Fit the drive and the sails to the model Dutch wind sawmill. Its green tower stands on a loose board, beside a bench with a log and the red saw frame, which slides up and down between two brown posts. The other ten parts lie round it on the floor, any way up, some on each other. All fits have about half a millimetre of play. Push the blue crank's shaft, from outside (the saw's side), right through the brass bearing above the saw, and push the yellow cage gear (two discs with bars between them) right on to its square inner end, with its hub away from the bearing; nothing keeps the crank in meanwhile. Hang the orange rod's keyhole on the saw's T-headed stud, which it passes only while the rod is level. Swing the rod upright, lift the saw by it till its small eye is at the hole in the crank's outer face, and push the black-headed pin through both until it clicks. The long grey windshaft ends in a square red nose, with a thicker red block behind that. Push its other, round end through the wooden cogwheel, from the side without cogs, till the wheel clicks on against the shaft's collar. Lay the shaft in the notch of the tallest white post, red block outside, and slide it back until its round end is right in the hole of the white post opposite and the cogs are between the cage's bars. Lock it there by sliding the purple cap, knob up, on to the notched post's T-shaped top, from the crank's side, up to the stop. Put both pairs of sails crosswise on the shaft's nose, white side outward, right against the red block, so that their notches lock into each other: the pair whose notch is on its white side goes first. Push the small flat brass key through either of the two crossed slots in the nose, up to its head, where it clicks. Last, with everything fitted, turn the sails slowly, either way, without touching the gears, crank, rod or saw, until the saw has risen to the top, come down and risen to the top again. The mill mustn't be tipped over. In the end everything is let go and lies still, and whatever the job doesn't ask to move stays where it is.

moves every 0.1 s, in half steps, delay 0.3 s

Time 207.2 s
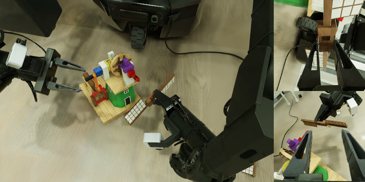C555 R468591321598508481479540411044 L513612330453520586472404507019

L494494508500508506490
L494496508498508507490
L494494508498506507490
L496496507500506506490
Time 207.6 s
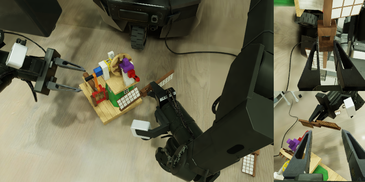C555 R468591321598508481479540411044 L511609333461518590482402511019

L497496503499504504490
L497498505
L497498505499502502490
L497498505499504504490
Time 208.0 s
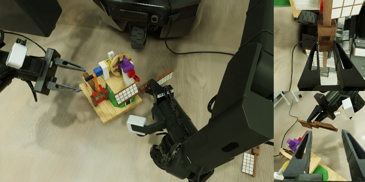C555 R468591321598508481479540411044 L510609334464517592487402513019

L495498505
L495498505499502504490
L497498505
L497500503
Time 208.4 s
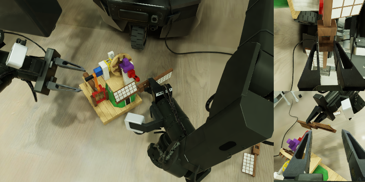C555 R468591321598508481479540411044 L509608335465517592488402514019

L497500505
L495502505
L497500505
L497500505
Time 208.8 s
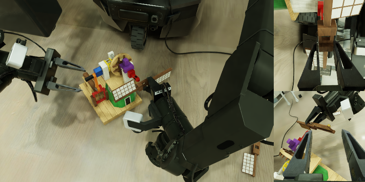C555 R468591321598508481479540411044 L508608336465517592490402514019

hold
hold
hold
hold
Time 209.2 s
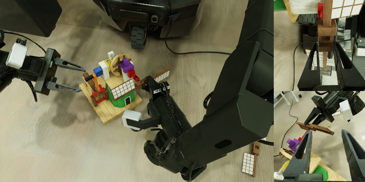C555 R468591321598508481479540411044 L508608337465517592490402514019

L498500500499502502490
L494502501499504504490
L494502501500502506490
L495504503498502507490
L495502503498504507490
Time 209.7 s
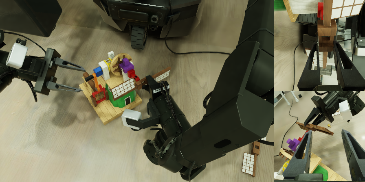C555 R468591321598508481479540411044 L508608337466517593491401514019

L494502501498504507490
L496502501
hold
hold
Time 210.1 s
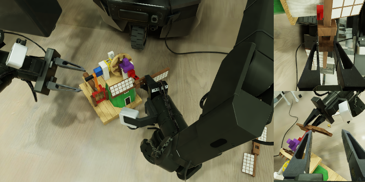C555 R468591321598508481479540411044 L507609338467517593495401516019

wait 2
L498500500498500500490
hold
L496500501496500501490
hold
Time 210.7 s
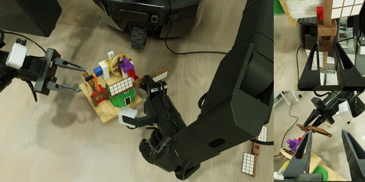C555 R468591321598508481479540411044 L506609338467517593496401516019

L496500501
L497502503
L496502507
L496502507
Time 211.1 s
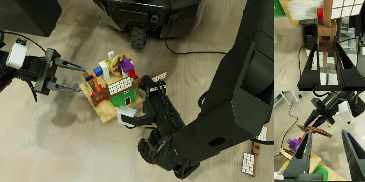C555 R468591321598508481479540411044 L506609338467518593497402518019

L496500507
L497500505
L498500507
L496502507
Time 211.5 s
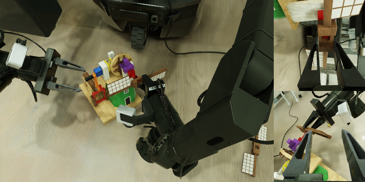C555 R468591321598508481479540411044 L505610339467518593497402518019

L497500505
L497500505
L497502505
L496502507
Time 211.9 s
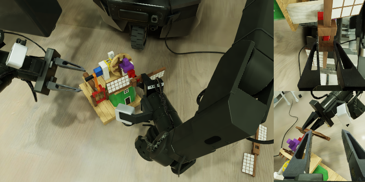C555 R468591321598508481479540411044 L504610340467518593497402518019

L496502507
L498500507
L497500505
L496502507
